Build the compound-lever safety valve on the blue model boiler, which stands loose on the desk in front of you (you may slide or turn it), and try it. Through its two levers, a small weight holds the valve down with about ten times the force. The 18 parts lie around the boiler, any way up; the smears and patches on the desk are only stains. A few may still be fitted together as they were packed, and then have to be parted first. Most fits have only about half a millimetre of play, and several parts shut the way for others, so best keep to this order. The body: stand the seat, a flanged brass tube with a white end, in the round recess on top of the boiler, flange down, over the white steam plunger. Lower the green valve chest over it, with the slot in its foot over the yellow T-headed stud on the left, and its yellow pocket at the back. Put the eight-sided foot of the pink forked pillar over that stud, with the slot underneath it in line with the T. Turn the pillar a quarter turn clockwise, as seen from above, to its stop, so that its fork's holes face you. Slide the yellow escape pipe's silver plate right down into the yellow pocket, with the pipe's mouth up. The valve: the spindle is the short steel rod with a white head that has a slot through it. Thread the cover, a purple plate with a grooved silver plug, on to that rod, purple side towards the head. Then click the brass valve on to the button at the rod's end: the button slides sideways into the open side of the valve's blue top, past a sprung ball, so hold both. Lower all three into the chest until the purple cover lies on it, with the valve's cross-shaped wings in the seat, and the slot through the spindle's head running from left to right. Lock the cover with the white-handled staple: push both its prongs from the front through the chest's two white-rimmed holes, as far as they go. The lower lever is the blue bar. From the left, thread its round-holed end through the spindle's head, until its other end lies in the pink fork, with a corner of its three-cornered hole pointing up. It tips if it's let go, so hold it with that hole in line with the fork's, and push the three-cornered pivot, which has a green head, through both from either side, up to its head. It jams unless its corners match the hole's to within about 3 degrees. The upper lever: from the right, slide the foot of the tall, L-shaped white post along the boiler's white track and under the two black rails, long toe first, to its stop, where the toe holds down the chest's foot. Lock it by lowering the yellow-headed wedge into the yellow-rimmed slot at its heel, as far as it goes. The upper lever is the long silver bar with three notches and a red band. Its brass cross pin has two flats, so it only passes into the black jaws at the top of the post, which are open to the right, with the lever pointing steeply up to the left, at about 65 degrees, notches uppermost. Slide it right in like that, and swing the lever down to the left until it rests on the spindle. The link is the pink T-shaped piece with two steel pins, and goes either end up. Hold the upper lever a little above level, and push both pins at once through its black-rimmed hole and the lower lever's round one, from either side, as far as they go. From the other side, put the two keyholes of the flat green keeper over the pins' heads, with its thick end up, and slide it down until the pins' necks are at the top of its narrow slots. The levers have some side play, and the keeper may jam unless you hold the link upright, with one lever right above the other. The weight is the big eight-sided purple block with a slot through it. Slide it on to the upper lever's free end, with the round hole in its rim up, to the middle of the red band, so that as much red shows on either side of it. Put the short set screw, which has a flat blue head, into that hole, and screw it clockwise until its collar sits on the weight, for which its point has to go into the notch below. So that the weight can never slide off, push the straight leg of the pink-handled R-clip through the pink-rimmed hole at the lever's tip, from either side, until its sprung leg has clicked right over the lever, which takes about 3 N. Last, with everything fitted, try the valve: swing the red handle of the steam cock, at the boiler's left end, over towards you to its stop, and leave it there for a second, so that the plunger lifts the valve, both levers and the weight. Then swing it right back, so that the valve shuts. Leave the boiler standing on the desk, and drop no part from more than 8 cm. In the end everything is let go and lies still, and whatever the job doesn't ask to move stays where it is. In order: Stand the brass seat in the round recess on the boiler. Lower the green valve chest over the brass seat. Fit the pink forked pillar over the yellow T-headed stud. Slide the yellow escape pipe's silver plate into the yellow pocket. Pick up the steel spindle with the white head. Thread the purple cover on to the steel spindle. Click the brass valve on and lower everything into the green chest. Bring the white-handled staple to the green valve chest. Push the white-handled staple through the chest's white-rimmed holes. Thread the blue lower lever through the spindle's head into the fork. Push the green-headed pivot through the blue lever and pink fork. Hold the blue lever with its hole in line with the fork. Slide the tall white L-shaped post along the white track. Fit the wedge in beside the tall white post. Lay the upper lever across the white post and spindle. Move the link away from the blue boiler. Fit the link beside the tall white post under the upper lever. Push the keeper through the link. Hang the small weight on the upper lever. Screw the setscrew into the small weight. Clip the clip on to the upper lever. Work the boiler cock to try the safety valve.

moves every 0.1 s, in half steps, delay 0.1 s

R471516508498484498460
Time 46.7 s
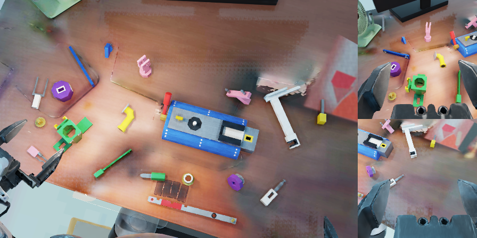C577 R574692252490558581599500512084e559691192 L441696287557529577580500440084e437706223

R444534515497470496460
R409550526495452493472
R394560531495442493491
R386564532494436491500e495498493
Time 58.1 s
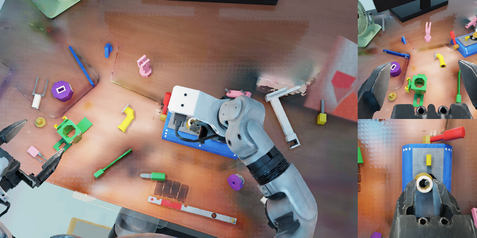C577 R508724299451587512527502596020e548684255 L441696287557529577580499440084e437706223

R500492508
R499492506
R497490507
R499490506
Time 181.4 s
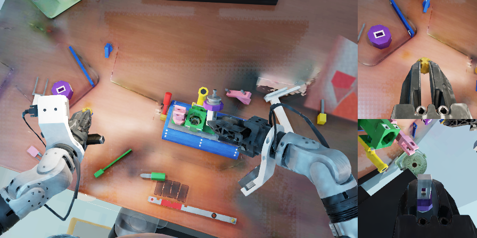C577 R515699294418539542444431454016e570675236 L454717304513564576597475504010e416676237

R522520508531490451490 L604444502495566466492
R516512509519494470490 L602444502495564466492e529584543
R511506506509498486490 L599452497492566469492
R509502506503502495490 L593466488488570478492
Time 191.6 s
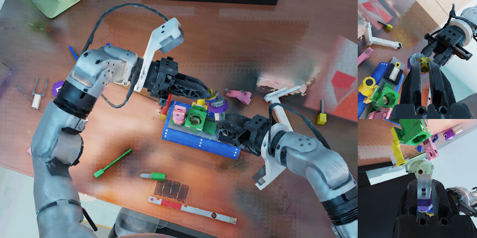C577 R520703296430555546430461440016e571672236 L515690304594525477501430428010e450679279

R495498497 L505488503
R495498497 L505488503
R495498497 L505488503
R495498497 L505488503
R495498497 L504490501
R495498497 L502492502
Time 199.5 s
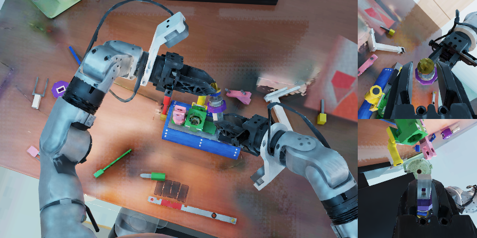C577 R519702296429554545431459441016e571672237 L518690308595523478499432427029e454677281

R490474500441518534490 L415516460534480497500
R489478498436518537490 L417510420558478493500
R489482498434518537490 L429496408573478488500
R489486498434518537490 L427498406579472489500
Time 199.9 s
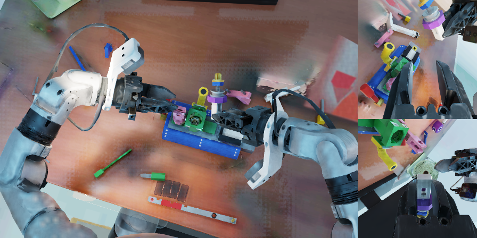C577 R517698297424554536435433464016e569669242 L500698303595529493512441420029e434684269

R491488496432520538490 L428486412585470485500e428510316
R489488498434518539490 L434476433583472486500e467514331
R488486500434518539490 L433482450576474491500
R488488500434518539490 L459484475553486498500
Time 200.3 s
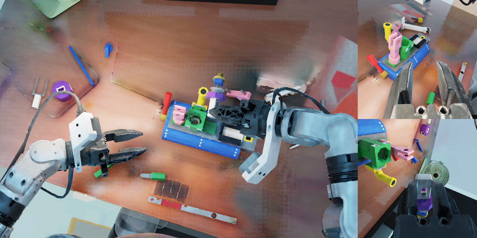C577 R516696297417549525450414502016e565668248 L485703285595522522528473408029e419687236

R492488502434520537490 L481492487527496503500
R492490502436520537490 L497494496509500504500
R493492505436520539490 L499500494
R491494508436522539490 L499502494
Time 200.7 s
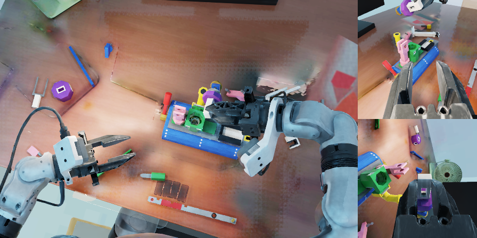C577 R513694297410539517470414541016e561668252 L480701283594515532533495406029e420688227

R492494510436522539490 L497506494
R491496506436522537490 L497506496
R491498506436520537490e509528484 L497506496
R489502504436518537490e507528482 L497506496
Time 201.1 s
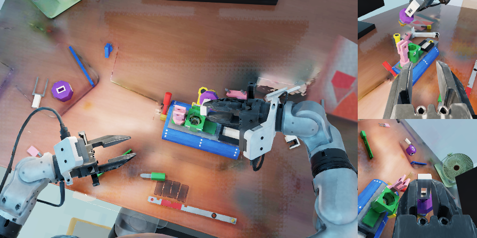C577 R512694298404524517498436577016e561672251 L480700283594515532533496406029e420688226

R489500508438520537490 L497506496
R487500509440518536490 L497506496
R489510506438518537490 L497504496
R491512508445518533490 L499502496
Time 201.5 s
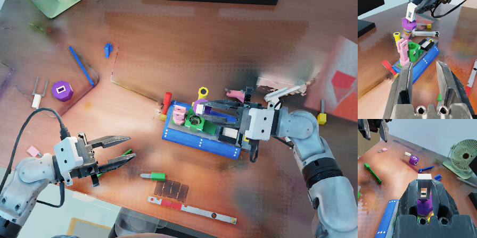C577 R510695299403513522516467593016e562676249 L480701283593515532533495406029e420688226

R489510506452514528490
R493504503473508518490
R496502501487504509490
hold
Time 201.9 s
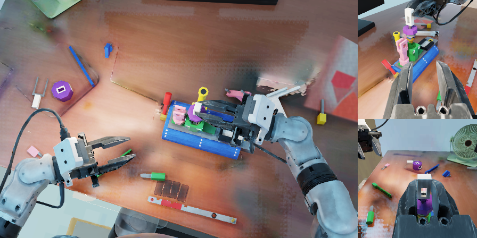C577 R509698300404504529529499596016e562678247 L480701282593516532534495406029e420687226

hold
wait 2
R500502500500498500490
R500504500
R500508502500496498490
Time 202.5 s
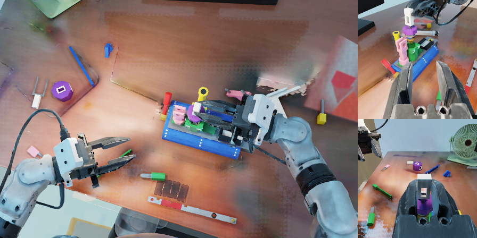C577 R509698300404504529529500596016e562678247 L480701282593516532534494406029e420687226

R500508500
R502508502500496498490
R502506500
R500504500
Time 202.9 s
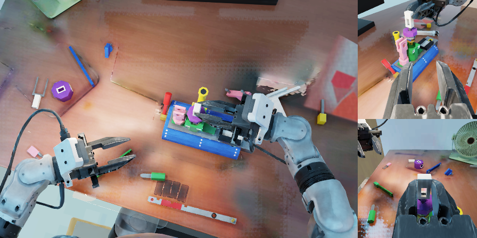C577 R509699300404505527527501596016e561679248 L480701282593516532534494406029e420687226

hold
hold
hold
R500504500
R500508500
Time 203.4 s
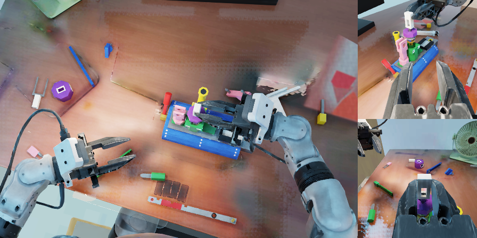C577 R509700300404505526526501596016e560679248 L480701282593516532534494406029e420687226

R500510500
R500510500
R500508500
R502508500
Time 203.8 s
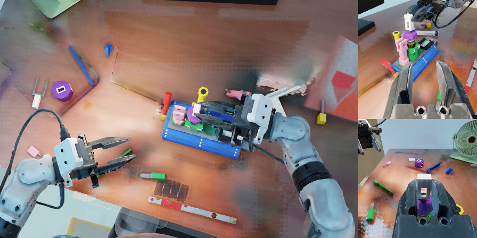C577 R509701300404505526526501596016e560680248 L480701282593516532534494406029e420687226

R502510500
R500512500
R500510500
R502510500
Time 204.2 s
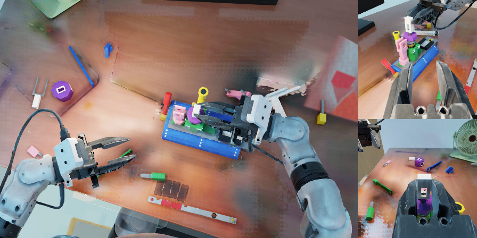C577 R509702300404505526526501596016e559681249 L480701282593516532534494406029e420687226

R502510500
R500510500
R500510500
R502510500
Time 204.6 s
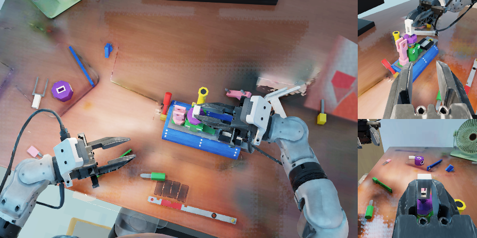C577 R509704300404505526526501597016e558682249 L480701282593516532534494406029e420687226

R502510500
R502510500
R500510500
R500510500
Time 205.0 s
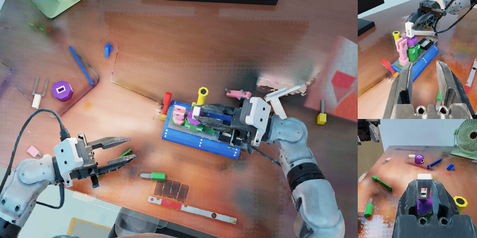C577 R509706300404505526526501597016e557683249 L480701282593516532534494406029e420687226

R502510500
R502510500
R502510500
R500510500
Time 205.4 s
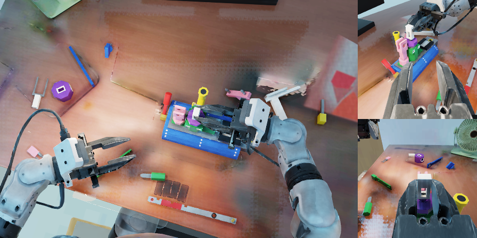C577 R509707300404505526526500597016e555685249 L480701282593516532534494406029e420687226

R500510500
R500510500
R502510500
R502510500
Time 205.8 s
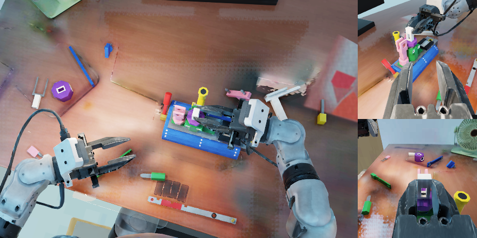C577 R508708300404504526526500597016e554686249 L480701282593516532534494406029e420687226

R502512500
R500512500
R502512500
R502508500
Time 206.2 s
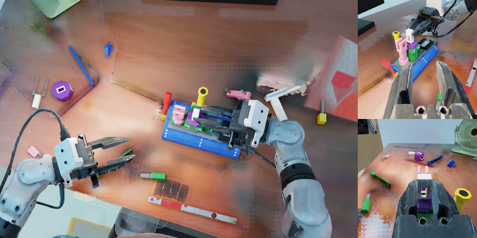C577 R508710300404504526526500597016e553687250 L480701282593516532534494406029e420687226

R502508500
R502508498
R502508498
R500508498
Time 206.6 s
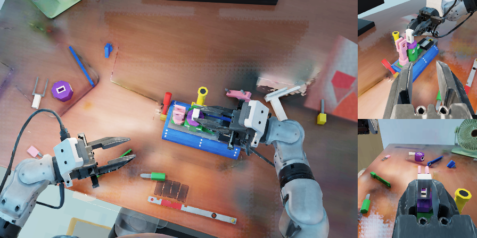C577 R508710300403504526526499597016e552687250 L480701282593516532534494406029e420687226

R500508498
R502508498
R502508498
R502508498
R502508498
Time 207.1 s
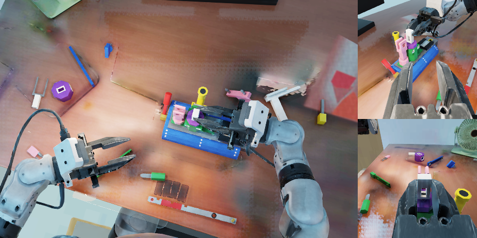C577 R508710300403503526526500597016e552687250 L480701282593516532534494406029e420687226

R502508498
R502508498
R502508498
R502508498
R502508498
R500508498
R500508498
R502508498
R502508498
R500508498
R500508498
R502508498
R502508498
R500508498
R500508498
R502504498
R502502498
R499502496498498498521
R498504498500498498521
R500504498500498498516
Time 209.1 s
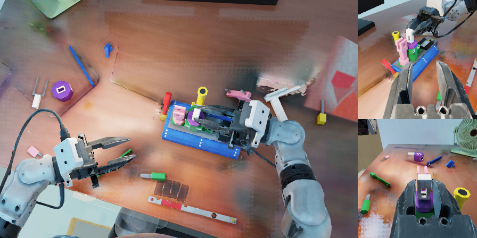C577 R509710300404504527527500596027e553687250 L480701282593516532534494406029e420687226

hold
hold
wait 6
R521500494 L468516514493486505505
R542498488 L436534527486470513505
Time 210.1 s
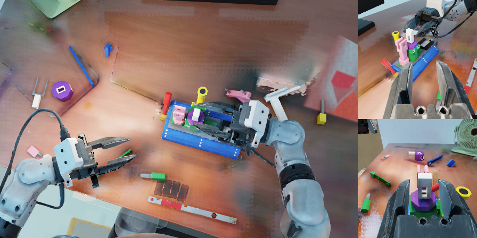C577 R509710300404504526526500597035e552687250 L480701282593516532534494406029e420687226

R565486469495514495500 L401550544478452521500
R576472453492528491500 L384556553474444525500
R564458420487538486500 L377558557473440528500
R541452406483544485500 L372560555471438530500
